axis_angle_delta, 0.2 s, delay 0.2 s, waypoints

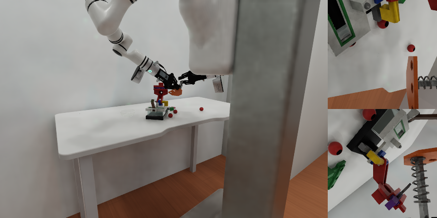R 286 -78 202, 79 56 -24, -26 67 70, 28. L 221 8 174, -22 -79 -57, 33 -61 72, 5. Camera -428 576 273, 78 -58 -24, -60 -80 0

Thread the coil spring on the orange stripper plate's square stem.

right position: 1.2 -1.1 1.6; rotation: -0.75 0.49 0.45 0.4; gripper: 2.9
left position: 0.1 0.1 0.1; rotation: 0.53 -0.43 -0.73 0.8; gripper: 0.0
